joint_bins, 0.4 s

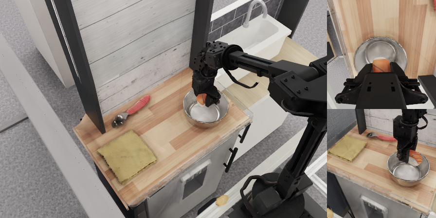R joints -11 8 25 0 58 -97, 287 -59 81, -1 -2 -100, 100 -7 -1, 30. Camera -24 306 707, 45 -34 -83, -60 -80 0

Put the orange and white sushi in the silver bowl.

128 127 136 129 123 119 86
